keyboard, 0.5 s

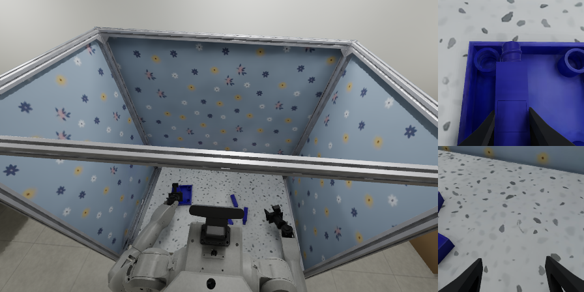R 391 1232 509, -25 44 86, 96 0 28, 59. L -293 1287 643, -5 76 65, 100 0 7, 29. Camera 1347, 2 74 67, 100 -2 0

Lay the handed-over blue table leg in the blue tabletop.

L> d4 f16 s2 x14
